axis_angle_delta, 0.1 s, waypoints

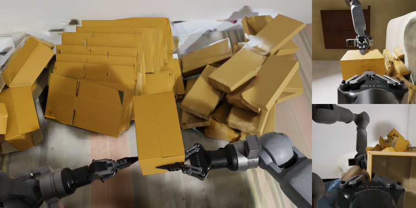R 308 47 263, -33 94 -5, 94 33 -5, 3. L 318 111 242, 51 -86 4, 2 -3 -100, 0. Camera 101 6 995, 46 11 -88, 23 -97 0

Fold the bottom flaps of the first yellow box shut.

right position: 0.0 0.0 0.0; rotation: 0.80 0.05 0.60 0.4; gripper: 0.0
left rotation: -0.63 0.30 -0.72 0.3
